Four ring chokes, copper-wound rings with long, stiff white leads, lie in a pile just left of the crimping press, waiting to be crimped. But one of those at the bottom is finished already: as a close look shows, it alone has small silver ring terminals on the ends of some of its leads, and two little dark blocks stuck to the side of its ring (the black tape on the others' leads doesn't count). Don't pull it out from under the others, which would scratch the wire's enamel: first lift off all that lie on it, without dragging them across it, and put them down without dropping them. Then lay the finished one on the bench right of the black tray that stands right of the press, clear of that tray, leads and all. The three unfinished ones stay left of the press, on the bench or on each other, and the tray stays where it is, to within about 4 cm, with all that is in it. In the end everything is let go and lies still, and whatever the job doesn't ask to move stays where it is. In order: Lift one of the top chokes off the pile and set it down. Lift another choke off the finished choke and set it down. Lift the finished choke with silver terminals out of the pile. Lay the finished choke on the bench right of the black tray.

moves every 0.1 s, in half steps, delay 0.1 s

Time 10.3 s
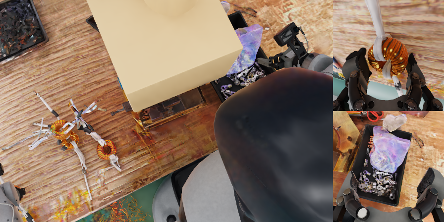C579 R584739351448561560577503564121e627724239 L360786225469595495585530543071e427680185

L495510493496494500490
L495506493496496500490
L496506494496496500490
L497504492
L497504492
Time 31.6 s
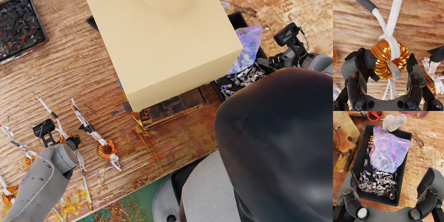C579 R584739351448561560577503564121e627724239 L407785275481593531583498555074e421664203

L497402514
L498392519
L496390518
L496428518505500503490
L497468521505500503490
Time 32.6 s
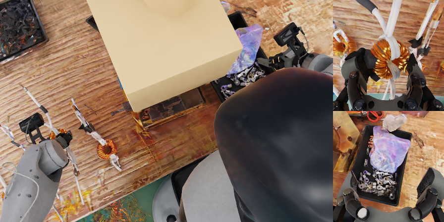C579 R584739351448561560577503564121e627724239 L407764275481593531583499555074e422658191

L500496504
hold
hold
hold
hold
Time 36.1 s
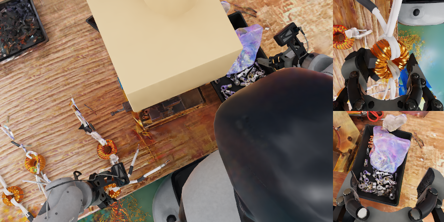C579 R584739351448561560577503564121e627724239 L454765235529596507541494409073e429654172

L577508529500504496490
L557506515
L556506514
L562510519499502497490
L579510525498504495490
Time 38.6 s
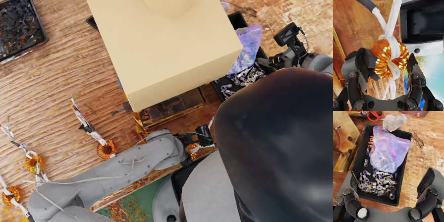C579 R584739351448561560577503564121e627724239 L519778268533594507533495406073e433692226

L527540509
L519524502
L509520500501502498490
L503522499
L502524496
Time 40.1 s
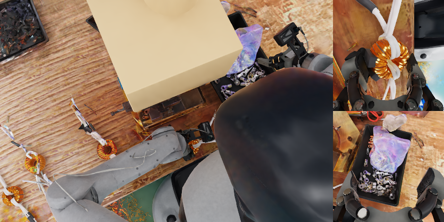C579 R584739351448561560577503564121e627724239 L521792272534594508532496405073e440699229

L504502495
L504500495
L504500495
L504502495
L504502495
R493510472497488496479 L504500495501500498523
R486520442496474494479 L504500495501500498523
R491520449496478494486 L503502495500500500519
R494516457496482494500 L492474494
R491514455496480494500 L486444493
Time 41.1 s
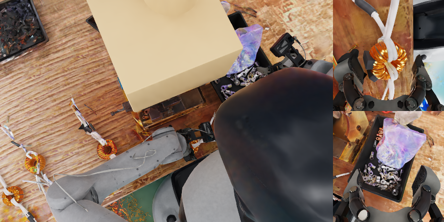C579 R582742343442563551567502574101e631721235 L522791272535593508532496405094e439699229

R491518449496480494500 L485426499
R495514464497486496500 L488450501
R493514463497484496500e536474491 L476458495499500502500
R489516455495480496500e546468493 L457454484497498505500
R487522445495476493500 L450446484501498507500e468466460
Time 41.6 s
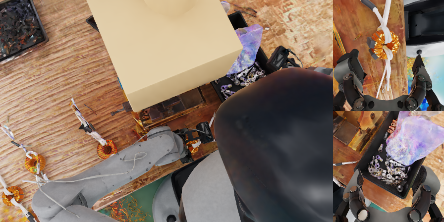C579 R580745333437567540555501584101e636717232 L517778270534594507532495405095e434692226

R491512464497484496500 L469464490e481480471
R492512467497486496500 L463480484500498504500
R485514457497480496500e545464504 L445488471497498507500
R484516450495476496500e556458509 L432488467497496512500
R492516463496482494500 L453492477498496508500
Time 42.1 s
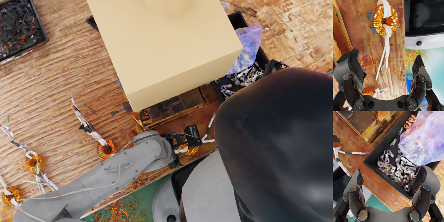C579 R576749321434571525538502593101e645710232 L503770264527596507534497406095e427685216

R487512467498484495500 L455492478498498508500
R482514460496480494500e540470519 L442492472497498510500
R481516453496478494500e549462528 L432490467497496512500
R489514463496482494500 L453494477498498508500
R485512466495484496500 L453494477498498508500e494482457
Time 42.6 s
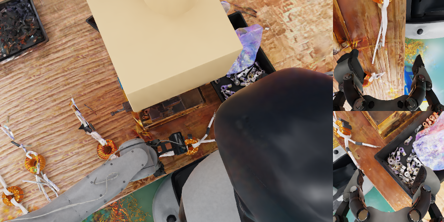C579 R573752313434574515525503597101e653704236 L491768258520598505537497407095e424678207

R480514464495480496500 L442492472497498510500e494476448
R475514459498476495500e535474546 L433490468497496510500
R482510473500484496500e538468545 L456492476499498506500
R483512467498482495500 L453494477498498508500
R476514462496478494500 L442492474497498510500
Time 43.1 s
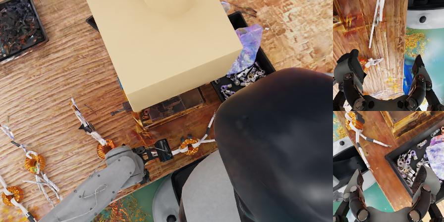C579 R567756304436577502508505600101e660699245 L477766252512599503538499408095e423671196

R470514461496478494500 L432492471498496513500
R477508473499484497500e517486548 L454494480498496508500
R472508471502486496500e512490548 L454494480498496508500
R464516460503482493500 L441492476498496508500
R450514451503480493500 L429492472497496510500
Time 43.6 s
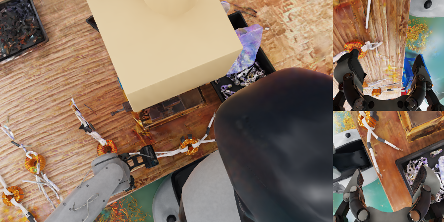C579 R561759296440579492495506600101e661699254 L464765246504600502540500409095e423665188

R464508469503486495500 L448494484498496508500
R460506472504486497500 L449494486498494508500
R452512470504486495500 L437494483496494509500
R441510462503484495500 L426494479495492511500
R456506476504488497500 L449494486498494508500
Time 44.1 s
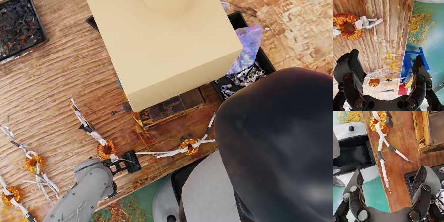C579 R551762287446583486481504598101e655707261 L449764241497600499544500410095e425659181

R451504481503488499500 L449494486498496508500
R447510476503486495500 L438494486496496509500
R433508472504484497500 L424494483497492512500
R451502481503488499500 L448496488498494508500
R453502482501490498500e456526532 L478498494
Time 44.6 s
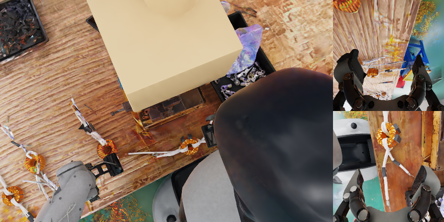C579 R538765280452586482469502595101e641719266 L433762236489599495549501413095e426656177

R451506483502488496500e451524541 L496498500
R451506483504488497500
R460504487504490497500
R469502487501492498500e469510532
R479500492e486498538
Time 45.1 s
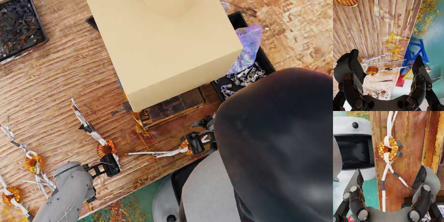C579 R528766276456588480462502592101e632724271 L433762236489599495548501413095e427656176

R486502497503496499500
R487504496
R485502495501496498500
R487502496e486494538
R487502496500496500500e490490544
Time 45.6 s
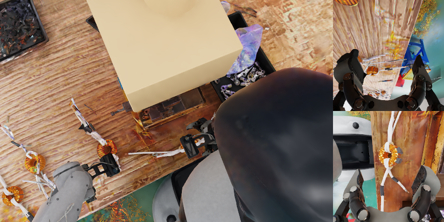C579 R524767274457588479459502591101e627725276 L433762237489599495549501413095e427656176

R491504500504494497500
R490502497
R491500496
R496500498e499492524
Re501490525
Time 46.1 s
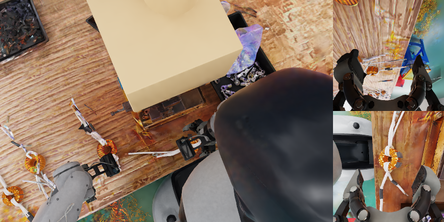C579 R522767273459589478457502590101e625724281 L433762237489599495549501413095e427656176

R502502505
hold
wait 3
R502528501505500489500
R503554504510498476500
R498562499511498472500
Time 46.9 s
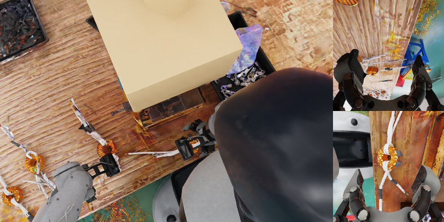C579 R523771274465592481457502590101e623724284 L433762237489599495549501413095e427656176

R491560500513500473500e438506528
R489560495506500483500e457498530
R487558498503498495500
R492550498
R494538495
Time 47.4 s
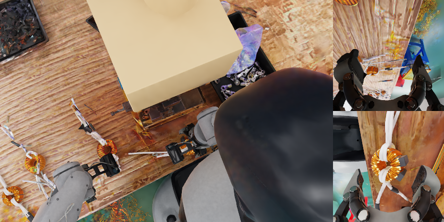C579 R521788274479597487457503590101e613725287 L433762237489599495549501413095e427656176

R495526493e491496514
R495518493e493494519
R497508501502498501460
R501502503502498501460
R501500503502500501460
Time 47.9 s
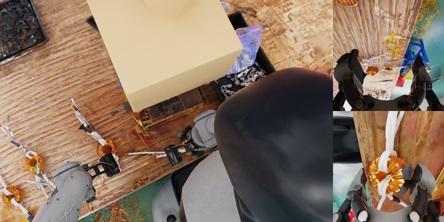C579 R520792273479597486457503590082e612725289 L433762237489599495549501413095e427656176

R499500502500500500460
R499500502501500498460
R499500502501500498460
R499490502
R501480503
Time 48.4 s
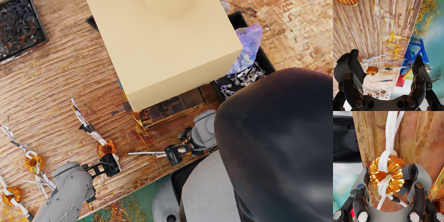C579 R520792273480597487456503590076e611725289 L433762237489599495549501413095e427656176

R497460501
R491446500
R488438501e496482536
R491434500e493478546
R493432505
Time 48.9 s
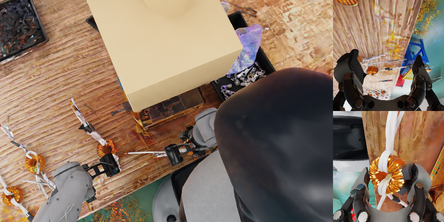C579 R521782273481597486457504590076e611723292 L433762237489599495549501413095e427656176

R495432502
R493456501e494486526
R490480502e497488521
R496494503
R496494498
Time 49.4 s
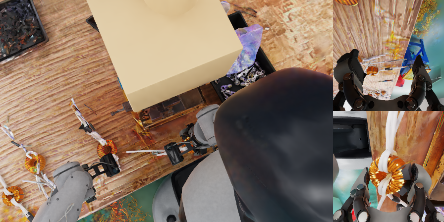C579 R521773273480597487457503590076e610720298 L433762237489599495549501413095e427656176

R496494498
R496494498
R496496498
R498498499
hold
R522484510
R548472521502500501490
R562470532506500501490
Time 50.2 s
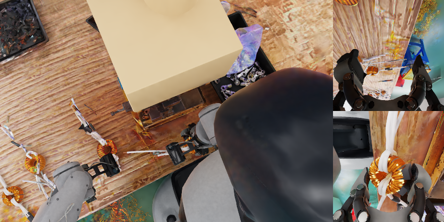C579 R523770274479597486456503590076e612719300 L433762237489599495549501413095e427656176

R544482524e540456542
R548490521e548446543
R559492533503500504490
R573494538
R554498526
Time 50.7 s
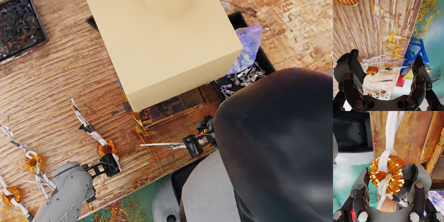C579 R538765281476596488456500590076e628707306 L433762237489599495549501413095e427656176

R551500523499502502490e558448508
R558498526e572434502
R577498538502500501490
R555500529
R554500526
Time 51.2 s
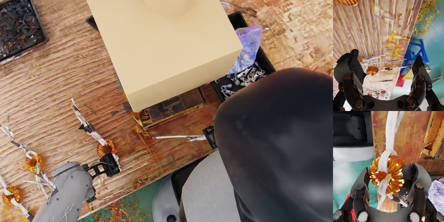C579 R549764286474596487456500590076e643695306 L433762237489599495549501413095e427656176

R562498528499502502490
R575500534
R558502526
R554500526502502501490
R561498525
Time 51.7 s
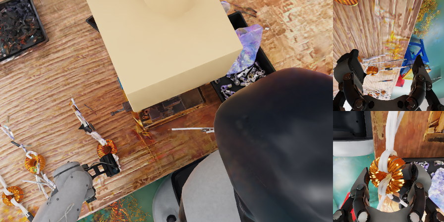C579 R562763292471595487457499590076e656681301 L433762237489599495549501413095e427656176

R580502537501502498490
R558502526
R558502528503502499490
R564498529
R581502535501502498490
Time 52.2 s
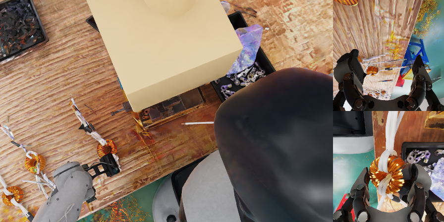C579 R575762298468594487456498590076e663666294 L433762237489599495549501413095e427656176

R559502524
R560502523498504499490
R566500525
R583502536501502498490
R559502524e499458488
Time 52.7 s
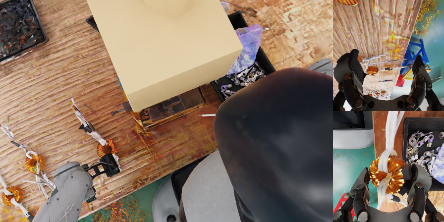C579 R589761304465593486457497590076e667654287 L433762237489599495549501413095e427656176

R559500524e497462492
R566498530497502501490
R580498541
R559500529
R552496530500504500490
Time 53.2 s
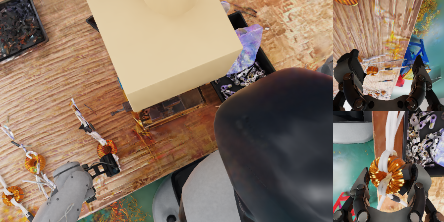C579 R603760311464592486457497590076e667645284 L433762237489599495549501413095e427656176

R555492538500504504490
R572492553
R551494536e494482504
R543490541501514503490e494480504
R549486546499524506490
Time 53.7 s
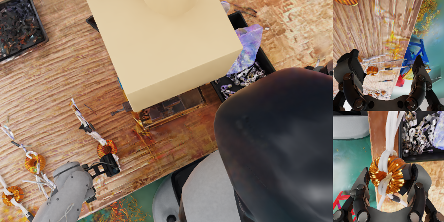C579 R613758320458590487461495592076e666642283 L433762237489599495549501413095e427656176

R560488556503526504490
R554484557503526504490
R547480563502528505490
R548480566502528505490
R544480566502526505490
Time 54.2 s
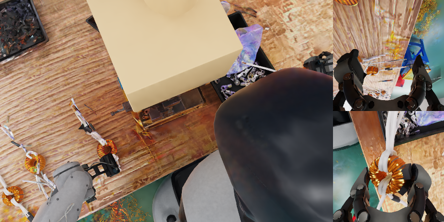C579 R625753335452588499484493599076e666641283 L433762237489599495549501413095e427656176

R539480566502526505490e496500513
R538478568504526506490e495498515
R541486567502528505490
R540494568501532507490
R527498553502524505490
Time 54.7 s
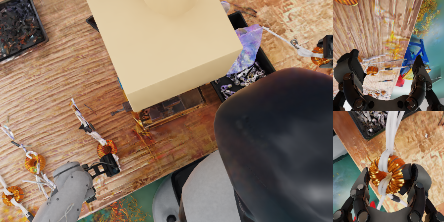C579 R632750351447584512510492599075e666643285 L433762237489599495549501413095e427656176

R523508549499526502490
R521516557497532501490
R518526555495534493490
R511534545488534488490
R500544536486534487490
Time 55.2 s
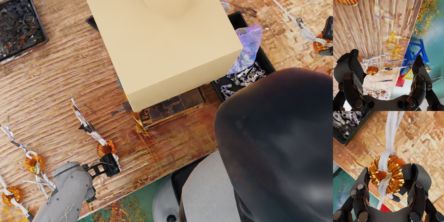C579 R636755362453586521534495594075e666650288 L433762237489599495549501413095e427656176

R499550535486534487490
R493558528486532489490
R491564529488532488490
R491538518494518495490
R489536519494520495490
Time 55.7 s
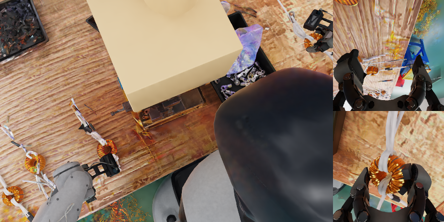C579 R635769368470593521559501581075e664663293 L433762237489599495549501413095e427656176

R498550528490530488490
R494538517492518494490
R490534515495516496490
R502536519495520493490
R497540514492518494490
